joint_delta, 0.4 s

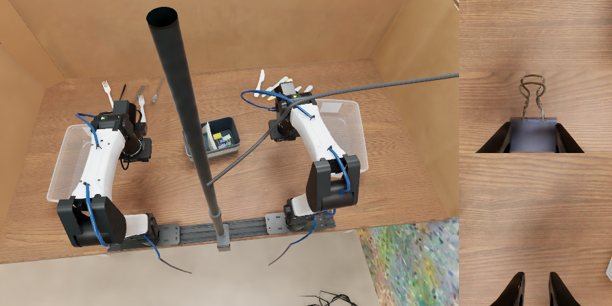R joints 5 79 66 -68 1 5, 268 -232 164, 16 0 -99, 0 -100 0, 19. L joints -2 73 66 -74 -2 0, 231 248 179, 12 3 -99, -4 -100 -3, 31. Camera -188 -23 965, 46 -2 -89, -9 -100 -2

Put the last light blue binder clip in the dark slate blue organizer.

R500500500500500500501 L305553516495451246496
